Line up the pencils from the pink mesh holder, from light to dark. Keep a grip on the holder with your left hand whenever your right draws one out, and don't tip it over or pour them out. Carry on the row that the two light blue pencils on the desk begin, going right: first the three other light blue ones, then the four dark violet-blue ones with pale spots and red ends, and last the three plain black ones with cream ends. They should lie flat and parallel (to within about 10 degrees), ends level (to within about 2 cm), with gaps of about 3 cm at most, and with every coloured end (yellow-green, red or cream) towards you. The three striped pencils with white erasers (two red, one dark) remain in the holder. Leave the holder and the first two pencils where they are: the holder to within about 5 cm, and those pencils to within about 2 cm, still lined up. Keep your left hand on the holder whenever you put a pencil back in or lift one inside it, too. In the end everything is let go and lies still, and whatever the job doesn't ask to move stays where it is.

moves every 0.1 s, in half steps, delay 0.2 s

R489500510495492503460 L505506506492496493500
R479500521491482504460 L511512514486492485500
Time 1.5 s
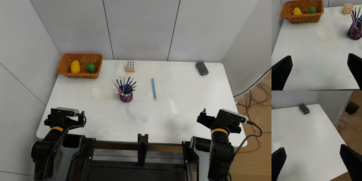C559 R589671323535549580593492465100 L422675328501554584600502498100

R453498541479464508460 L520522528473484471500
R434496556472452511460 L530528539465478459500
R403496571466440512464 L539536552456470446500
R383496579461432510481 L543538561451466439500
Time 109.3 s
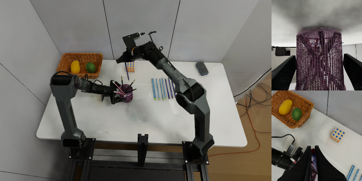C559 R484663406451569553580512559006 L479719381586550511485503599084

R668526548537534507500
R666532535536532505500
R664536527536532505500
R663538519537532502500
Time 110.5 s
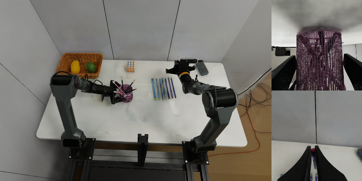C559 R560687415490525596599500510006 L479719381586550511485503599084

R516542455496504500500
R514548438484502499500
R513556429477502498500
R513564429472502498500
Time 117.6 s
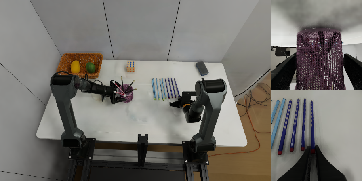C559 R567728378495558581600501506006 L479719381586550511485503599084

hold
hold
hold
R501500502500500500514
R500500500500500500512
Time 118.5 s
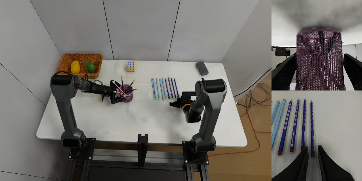C559 R567728378495558582600501506018 L479719381586550511485503599084

R500492504497504504500
R500482509496510506500
R494466512488518517500
R489454519484526526500
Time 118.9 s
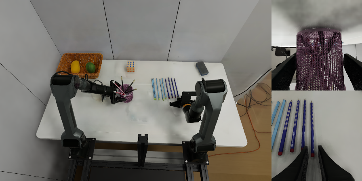C559 R567727378495558581600501505018 L479719381586550511485503599084

R462446518471532541500
R437448513460534555500
R410456502449532565500
R395462491445528571500
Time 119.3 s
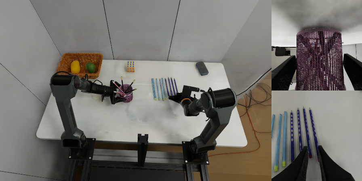C559 R563719380497565576598516490018 L479719381586550511485503599084

R385464482442522573500
R379462481442520573500
R377458480442516573500
R376454478443514574500
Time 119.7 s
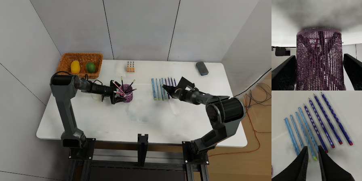C559 R545712380478581554580547462018 L479719381586550511485503599084

R378456477440510573500
R380454476438508574500
R386450480438508574500
R389444482438506574500
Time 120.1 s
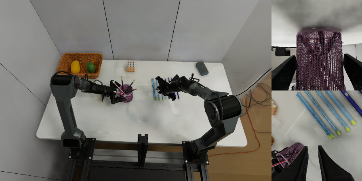C559 R528706377453581534557558442018 L479719381586550511485503599084

R399444484443504570500
R407442487448502563500
R429450492460500550500
R446456495468500540500
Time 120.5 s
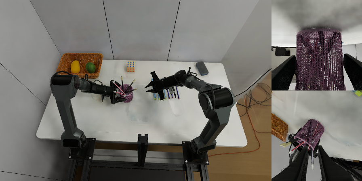C559 R511700376426566514532552421018 L479719381586550511485503599084

R468468493482498527500
R482476495492496515500
R489480496498496510500
R494484496499494507500
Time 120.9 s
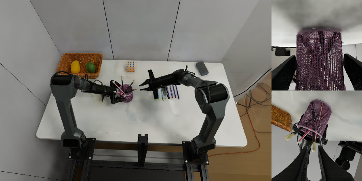C559 R504696375416554507520543412018 L479719381586550511485503599084

R494484496499494507500
R494484496498494505500
R494484496500496504500
R494484496501496506500
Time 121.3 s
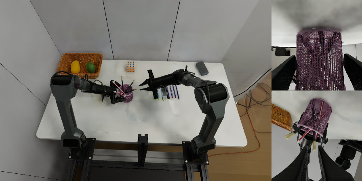C559 R503696375415553506520543412018 L479719381586550511485503599084

R496486495500494504500
R496486495500494504500
R496486495500496504500
R496486495500494504500
R496486495500494504500
R496486495500494504500
R496486495500494504500
R496486495500494504500
R497490495
R499494498
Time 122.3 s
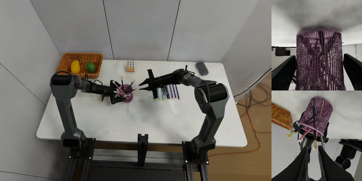C559 R503695375415552506520543412018 L479719381586550511485503599084

hold
hold
hold
hold
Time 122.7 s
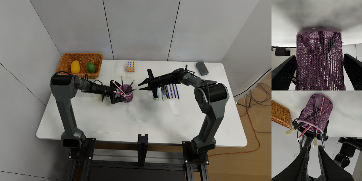C559 R502694375414551504521543412018 L479719381586550511485503599084

R492514502506494499500
R481528502512488497500
R468536502512490497500
R457534503510492497500
R458526505506498499500
R461520508
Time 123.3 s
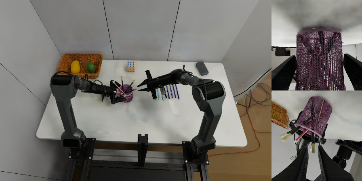C559 R500698375415552501526545415018 L479719381586550511485503599084

R475512508
R486506507
R494502505
R496500506
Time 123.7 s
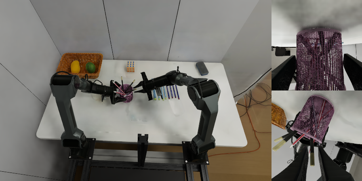C559 R495701375415552501527546415018 L479719381586550511485503599084

R495500504
R495500504
R495500504
R495500504
R495500504
R497500504
hold
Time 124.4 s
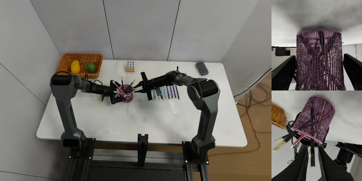C559 R495702375415552501527546416018 L479719381586550511485503599084

hold
hold
hold
hold
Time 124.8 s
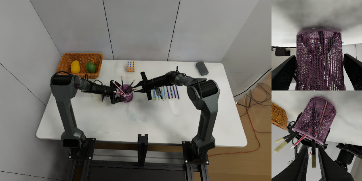C559 R494702376415552502527547416018 L479719381586550511485503599084

R500500500500500500495
R500500500500500500495
R500500500500500500493
R500500500500500500494
R500500500500500500495
R500500500500500500495
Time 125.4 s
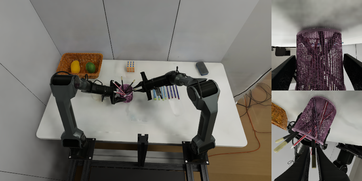C559 R494702376415552502527547416009 L479719381586550511485503599084

R500500500500500500495
R500500500500500500495
hold
hold
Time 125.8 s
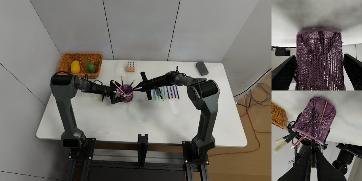C559 R494702376415552502527547416006 L479719381586550511485503599084

R510484493502496499506
R519470489505494497500
R532450478505490496500
R542436471505488496500
R540424467505488496500
R534416466507486497500
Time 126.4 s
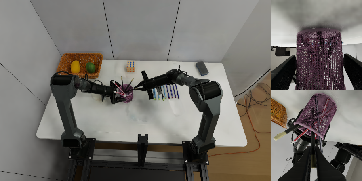C559 R497697374416553502530550419006 L479719381586550511485503599084

R519412475517488494500
R508412485525490492500
R507424501537496489500
R510436511542500486500
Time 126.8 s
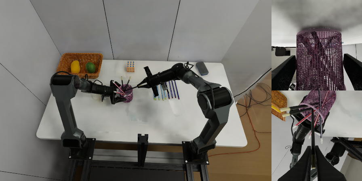C559 R501683371417555501536555424006 L479719381586550511485503599084

R523454524549506481500
R534466539553512477500
R567498546560514462500
R594526543564516449500
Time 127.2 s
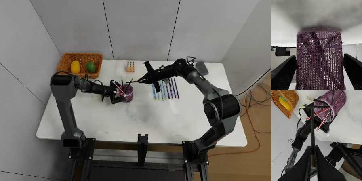C559 R503673373422560516541569441006 L479719381586550511485503599084

R619564536563514436500
R633588531559512429500
R636598529554506427500
R636600528552504428500
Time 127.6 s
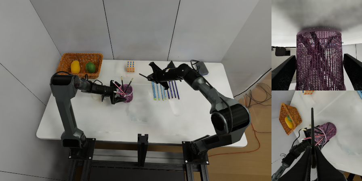C559 R517678378440569540556572459006 L479719381586550511485503599084

R633598527548498430500
R636594528547498431500
R637592527543492433500
R637594525540490432500
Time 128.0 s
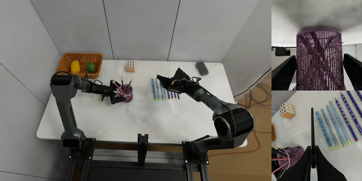C559 R537696381469574559581554475006 L479719381586550511485503599084

R629592520538482435500
R622588514537478438500
R593576508530476452500
R563564505526476461500
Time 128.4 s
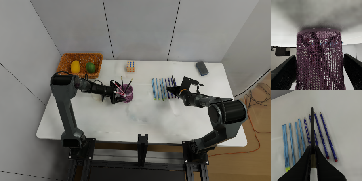C559 R560713384492568573596524488006 L479719381586550511485503599084

R533548504519480475500
R514540502515484484500
R504532500509490491500
R502530495504492494500
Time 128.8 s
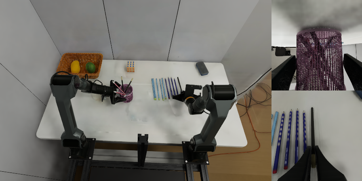C559 R571724385496560580600505501006 L479719381586550511485503599084

R500522491500494496500
R500518487
R500514487
R499514485
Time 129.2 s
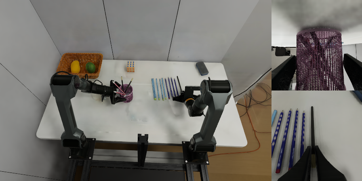C559 R572726387495556583600501505006 L479719381586550511485503599084

R499514485
R499514485
R499514485
R499514485
R500514487
R500514487
R498512487
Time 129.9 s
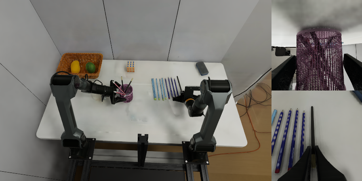C559 R572726387495555583600500506006 L479719381586550511485503599084

R498512487
R498512487
R498512487
R498512487
R498512487
R498512487
R500510491
R499508494
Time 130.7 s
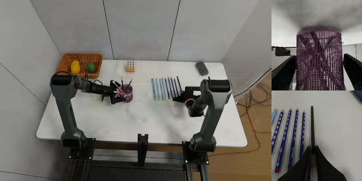C559 R572727386495555583600501506006 L479719381586550511485503599084

R500506496
R500506496
R500506496
R500504496
R500504496
R500504496
R500504491
R500504487
R500504482
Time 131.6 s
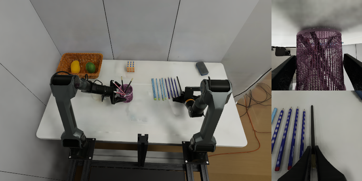C559 R572727386494556583600501506006 L479719381586550511485503599084

R503502483
R502498490
R503496496
R503496501
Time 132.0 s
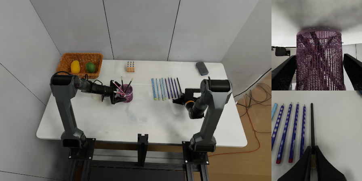C559 R572728383494558582600501506006 L479719381586550511485503599084

R501496502
R502496504
R502494504
R502494504
R502496504
R502496504
R502494504
R502494504
R502496504
R502494504
R502494504
R502494504
R502496504
R502494504
R502494504
R502496504
R502494504
R502494504
R502494504
R502496504
R502494504
R502496504
R502496504503502501514
R502494504503502501513
